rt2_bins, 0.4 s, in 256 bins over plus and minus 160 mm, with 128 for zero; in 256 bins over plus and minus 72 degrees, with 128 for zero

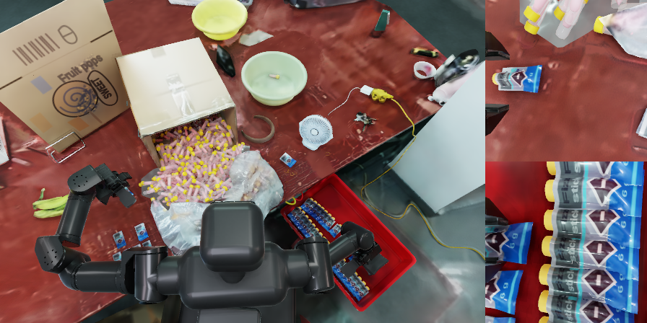R 122 -568 -166, 11 -14 -98, 80 60 1, 30. L 411 496 74, 16 12 -98, -67 75 -1, 48. Camera -114 -24 1282, 47 -1 -88, -4 -100 -1

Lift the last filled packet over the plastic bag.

0 128 128 128 128 128 128 180 143 137 88 128 128 128 134
